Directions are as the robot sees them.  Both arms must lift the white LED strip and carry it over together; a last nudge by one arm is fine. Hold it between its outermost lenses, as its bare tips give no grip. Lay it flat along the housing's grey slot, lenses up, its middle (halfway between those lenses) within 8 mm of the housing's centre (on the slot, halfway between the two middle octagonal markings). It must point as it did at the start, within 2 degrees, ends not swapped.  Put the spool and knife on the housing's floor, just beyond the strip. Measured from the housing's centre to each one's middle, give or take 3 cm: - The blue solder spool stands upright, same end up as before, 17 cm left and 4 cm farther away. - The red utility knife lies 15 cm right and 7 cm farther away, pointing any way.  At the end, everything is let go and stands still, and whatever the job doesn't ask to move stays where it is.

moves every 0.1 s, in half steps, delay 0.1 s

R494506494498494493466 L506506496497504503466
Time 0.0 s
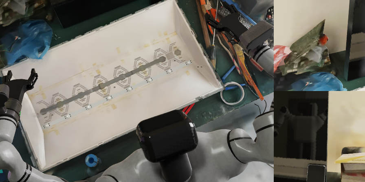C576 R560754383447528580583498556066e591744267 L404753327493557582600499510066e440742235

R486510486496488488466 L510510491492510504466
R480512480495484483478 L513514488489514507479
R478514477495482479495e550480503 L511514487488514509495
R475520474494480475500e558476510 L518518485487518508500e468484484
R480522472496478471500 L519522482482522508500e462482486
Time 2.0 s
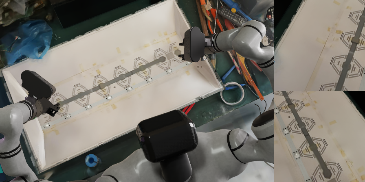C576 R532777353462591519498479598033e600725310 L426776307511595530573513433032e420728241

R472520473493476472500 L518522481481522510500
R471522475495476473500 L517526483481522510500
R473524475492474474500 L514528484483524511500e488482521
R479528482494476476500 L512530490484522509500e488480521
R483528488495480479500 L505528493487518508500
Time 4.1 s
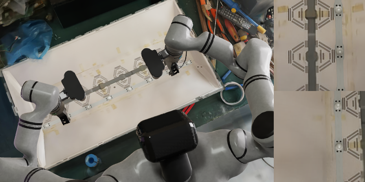C576 R525796344500600500457500590033e572720324 L432796300500600500543500410032e419724251

R501526498 L500526500
R503528497 L501528496
R501522498 L501522496
R501512498 L501512496
R501510498 L501510498
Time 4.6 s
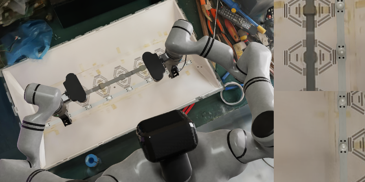C576 R525802344500600500457500590033e573722322 L432802300500600500543500410032e420727249

R501512498 L500512500
R501514498 L499514497
R501514498 L499516497
R501516498 L501516498
R501510498 L501510498
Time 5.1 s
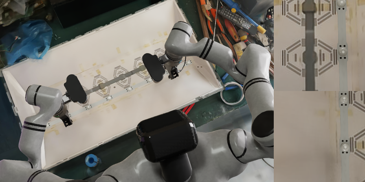C576 R525805343500600500456500590033e573723322 L432805300500600500543500410032e421727249

hold
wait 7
R501502498500500500494 L501502498498500499494
R501502498500500500494 L501502498498500499494
R500502500500500500489 L499502497500500500489
R499502502500500500489 L498502499500500500489
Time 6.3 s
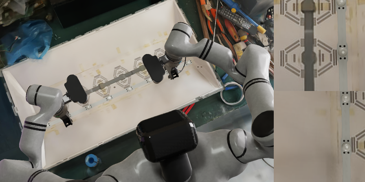C576 R525805343500600500456500590027e573723321 L432805300500600500543500410025e421728249

R500502500500500500489 L500500500500500500489
R500500500500500500490 L500500500500500500490
R500500500500500500491 L500500500500500500492
R498500499500500500493 L500500500500500500493
R498500499500500500495 L500500500500500500495
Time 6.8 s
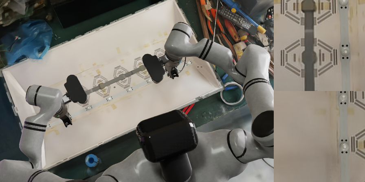C576 R525805343500600500456500590013e573723321 L432805300500600500543500410013e421728249

R501500498500500500495 L500500500500500500495
R501502498500500500504 L500502500500500500504
hold
hold
R499502497 L501502498
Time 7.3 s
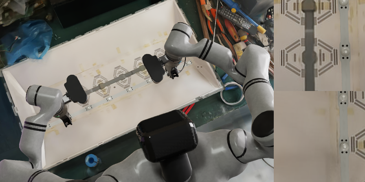C576 R525805344500600500456500590013e573723322 L432805300500600500543500410013e421727249

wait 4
R498484499500500500490 L500484500498500499490
R498466499 L500466500
R494448511 L494448511
R489442517 L489442517
R478458537 L478458537
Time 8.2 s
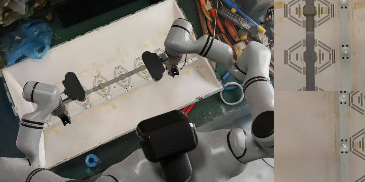C576 R524797345500600500457500590013e571720324 L431797301500600499543499410014e420724252

R472478549 L472478549
R470500549 L471500551
R474514542 L476512542
R483512524 L485510524
R492516510 L493518512
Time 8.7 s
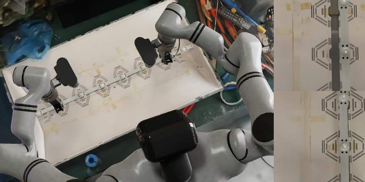C576 R518797355500600500457500590013e563715327 L425796311500600499543499410013e420720260

R496524505 L495526507
R495524502 L499524504
R496514501 L497514501
R497510501 L500512500
R498512499 L500514500
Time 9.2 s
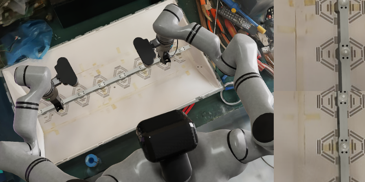C576 R518802356500600500457500590013e561716326 L425801312500600500543500410013e421721261

R498514499 L500514500
R496514499 L499514497
R499512497 L501514498
R499512497 L501514498
R498508499 L500510500
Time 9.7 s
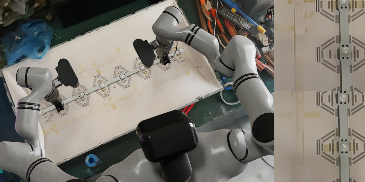C576 R518805356500600500457500590013e560716325 L425805312500600500543500410013e422722260

R496504499
hold
hold
hold
R498498499500500500514 L500496500500500500514
R498496499500500500511 L500494500500500500510
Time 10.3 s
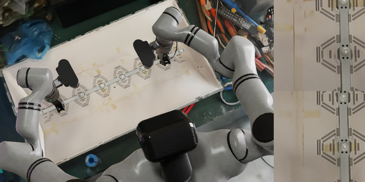C576 R518805356500600500457500590014e560717325 L425805312500600499543499410015e422722260

R498494499500500500508 L500484500500500500507
R500492500 L498472499
R502486501 L503452491499490502500
R503478503 L509438480499482502500
R503480503 L509452482499488502500
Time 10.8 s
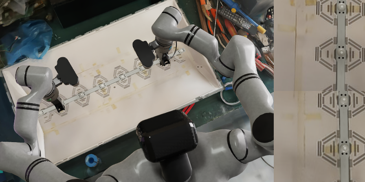C576 R518803355500600500456500590023e561716325 L427796311500600499549499413023e421721260

R506470494499500502500 L512454468495480502500
R510456484497498503500 L520444456495468502500
R517446476497498503500 L525460449495468502500
R521442471497498503500 L526482446492468504500
R518466481 L519494466496482501500
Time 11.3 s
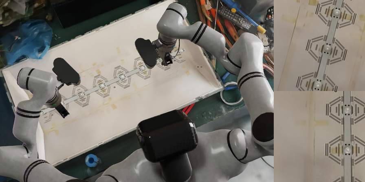C576 R519793351498600498454501589023e566715327 L431786301498600495568498427023e419721258

R523478472499496504500 L517498470496482501500e488492487
R528478451495492507500 L522496457495468502500e485492484
R525486466496496505500 L513496469497482501500
R526496465497498503500 L514498467495482502500
R530496447495494507500 L523496455494470504500e492498487
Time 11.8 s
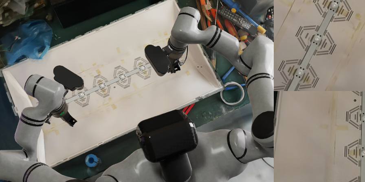C576 R523787341493600495449500586023e576718325 L437785292498600490584497446023e419722255

R525500460494496504500 L518498468497482501500e483486488
R526502463497496503500 L512498468497482501500
R527502448495492507500 L520496456495470502500
R525504460494496504500 L519498466496482501500
R527502461497498503500 L520498469496482501500e486486493
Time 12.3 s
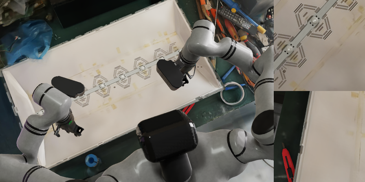C576 R529788328488599490443502582023e585723320 L442785283499599487593496464023e418722252

R528500446495494507500 L524496458495470502500e483484489
R525504460494494504500 L513496471497482503500
R526504463497496503500 L514498467495482502500
R528502446497494508500e549504471 L525496456495470502500e492496487
R523502459497496503500e539498480 L519498466496482501500e483482489
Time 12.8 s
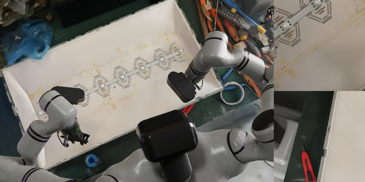C576 R533788318483598487439500579023e593726314 L447784274500599483599497486023e417722251

R524502468497496503500 L510496472497486501500
R522502461496494505500 L513496469497478503500
R526504458495496502500 L517498466496480501500
R514502478 L511498481498490499500e480474497
R512500483499498502500 L510498484497490501500e474464501
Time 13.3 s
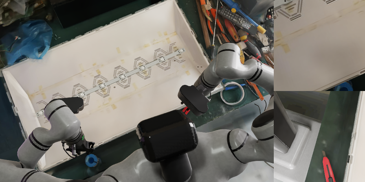C576 R539788307480596482435501576023e602727308 L453784266503598480600497504023e415721248

R513500481499498504500 L503496486499488504500
R514502479 L505498485499492502500
R510502484497500501500 L505498487498492499500e486478497
R509502486 L505498487498494499500e483470500
R510500489500498500500 L499498491499494502500
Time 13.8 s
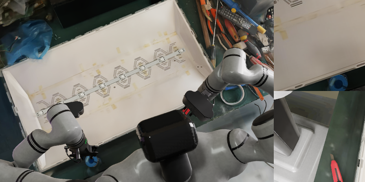C576 R540788303478596480433500574023e605727304 L454783263504598479599499513023e412716249

R510500489499498502500 L502498490499494502500
R509502488 L503498491499494502500
R508500490 L503500491e491482501
R506500496 L503500492e490482503
R504502499
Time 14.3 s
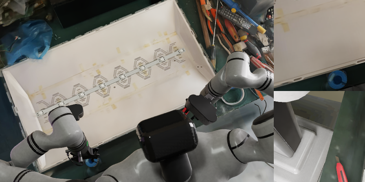C576 R542788300477595480432500574023e607728302 L455783261504598478599500517023e410713249

R504502501
R504500501
hold
hold
R504500501
R504500501
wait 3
R493512491500498500539 L502514501502496501540
R485524484500498500539 L502526501504494499540
R472538473497500501526 L504542499509490499529
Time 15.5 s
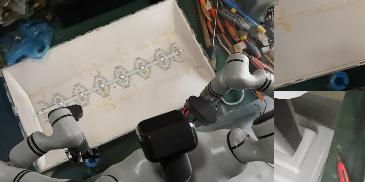C576 R541791299478595480432500573054e606729300 L455786261504598480598500519055e410714246

R465548466497500501508 L504554499512488502510
R473534475 L505538498508492501500
R478530484 L504536499508494501500
R481538487 L502542501510496502500
R487526489 L505530498506498500500
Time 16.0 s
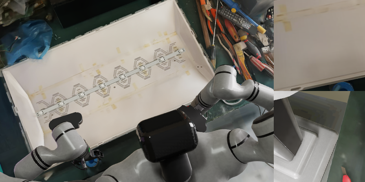C576 R535801293478595479432501573061e603734296 L455797261503599490597500525064e412719237

R490520492 L504524499506498500500
R491524495 L504526501508498501500
R491524495 L503526499508498503500
R493512495 L502514501
R495510496 L504510501504500499500
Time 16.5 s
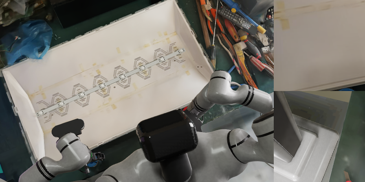C576 R534806292478595479432501573061e601735293 L455803261501600495596500526064e413721231

R494512498 L502514501
R495514496 L501514498504500501500
R493512495 L498514499
R495512496 L502514501504500501500
R494512498 L502514501504500501500e510510478
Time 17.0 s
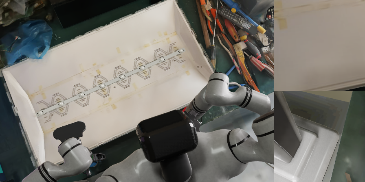C576 R533809291478595479432501573061e601736292 L455805261500600498597500526064e414722229

R496508499 L503508499e508508484
R496502499 L503504499
hold
hold
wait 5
R500502500500500500460 L498500499500500500460
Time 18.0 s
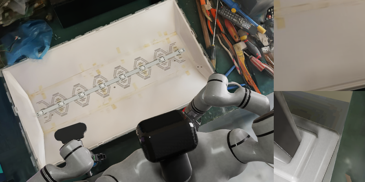C576 R533810291478595479432501573061e601737292 L456807261500600500597500526064e416724227

R500502500500500500460 L498500499500500500460
R500502500500500500460 L500500500502498501460
R501504498500500500470 L497500501502498501460
R501502498500500500483 L497500501500500500460
R501502498501500498485 L499500502500500500460
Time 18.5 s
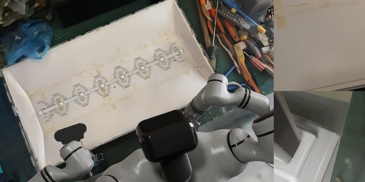C576 R533810291478595479432500573016e601737292 L456807261500600500596500526044e416724226

R501502498501500498485
R501502498500500500485
hold
hold
R501498498499506502490 L498494499
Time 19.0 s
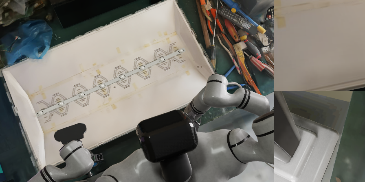C576 R533810291478595479432500573016e601737291 L456807261500600500596500527044e416724227

R501494498497510501490 L500488500
R500486500497520503490 L501476498498502499490
R499482502499526504490 L501470496494502498490
R502480501496528505490 L499462497491500497490
R502476501496530505490 L501454498489500496490
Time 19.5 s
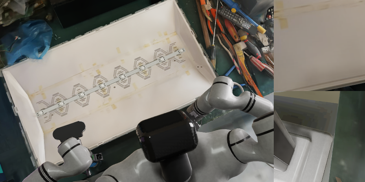C576 R532807291471594482446500584016e603737287 L456801261502600495596499527044e414722231

R503456503492528505490 L501446498487502495490
R501436504487524506490 L501442496485502495490
R499418508485520505490 L499442497482502496490
R497408508483514505490 L499442497481502495490
R501446504490504503490 L498466499491502497490
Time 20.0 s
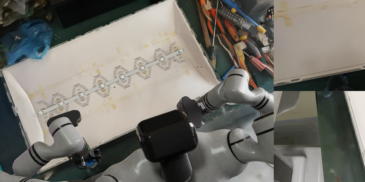C576 R531789293462590478467509594016e606735287 L456787260507598480596499527044e411717242

R502486501 L498490499
hold
hold
hold
R498484510 L493500512
R494468517 L488500528502500501490
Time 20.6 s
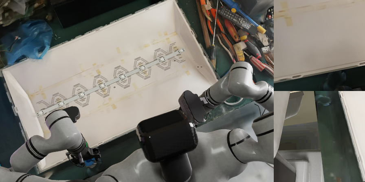C576 R531786293462589477466510594016e604734293 L455785261507598479597498526044e410715245

R482460532503500499490 L483500541
R475456544503502497490 L482502544504500501490
R474462542 L484500539
R471480545505502498490 L482500544506500502490
R465496555508506496490 L479502552506500502490
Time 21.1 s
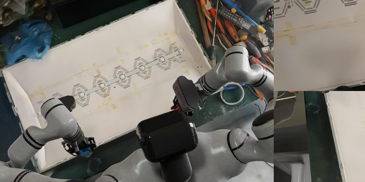C576 R526777303463591479469509595016e597731306 L451786271506598482597499526044e410713249

R459498562508508496490 L477502558506500502490
R471498534504506499490 L487500536
R471498534504506499490 L487500536504498501490
R465500549506506496490 L481502546504500501490
R457500561508508496490 L477502558506500502490
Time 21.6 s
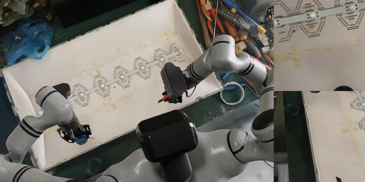C576 R517777316465593487476504597015e589728313 L446786283504599485597500526044e411711253

R471498534504504499490 L489500536
R471502532503504499490 L489500536504500499490
R465508549503506497490 L483502547506500500490
R457508561505506498490 L479500558506498502490
R473504535 L489500536
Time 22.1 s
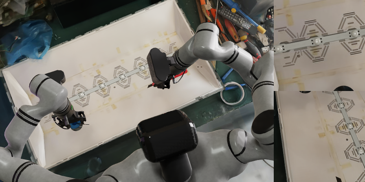C576 R510779328467594492481502598015e581725319 L442787293503599489596500526044e411710257

R471506532503502499490 L491500537504500499490
R466514547503502499490 L483502547506502500490
R458514557504504499490 L479502558506500502490
R473508533 L490500535
R473508533 L492500535504500501490
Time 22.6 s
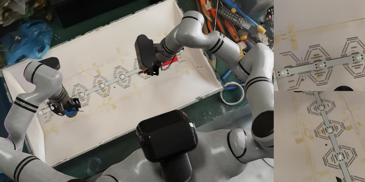C576 R502781340468594496484499599015e572721323 L437787305502600493596500527044e414708263

R466516547503502499490 L483502547504500501490
R458516557 L480502556506500502490
R471508532 L490502535
R473510533502502501490 L490502535504500499490
R465520545503504499490 L482504549504502499490
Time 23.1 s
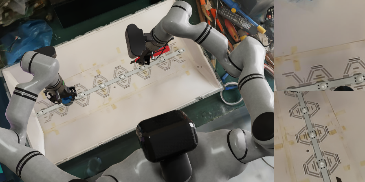C576 R495785350468595497485498599015e565717325 L433787314501600496596500526044e416706268

R463520550 L480502555506500502490
R468530535 L486516550
R476540525 L487528542504500501490
R483530511 L494522528e519514513
R488524504 L499522515
